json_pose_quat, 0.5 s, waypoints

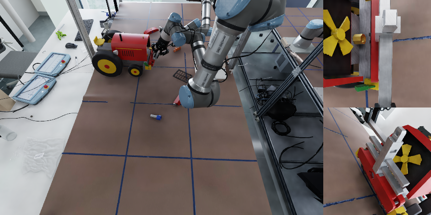R 377 -114 155, 82 46 -34, 56 -49 67, 30. L 451 120 219, 40 -4 -92, -91 7 -40, 18. Camera 375 1114 1009, 2 -56 -83, -100 -3 0
{"right": {"position": [0.377, -0.114, 0.155], "rotation": [0.079, 0.651, 0.497, 0.568], "gripper": 0.030}, "left": {"position": [0.451, 0.120, 0.219], "rotation": [0.136, -0.666, 0.718, -0.151], "gripper": 0.018}}

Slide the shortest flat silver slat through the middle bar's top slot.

{"right": {"position": [0.376, -0.114, 0.155], "rotation": [0.075, 0.653, 0.496, 0.568]}, "left": {"position": [0.451, 0.114, 0.219], "rotation": [0.140, -0.668, 0.715, -0.150], "gripper": 0.000}}
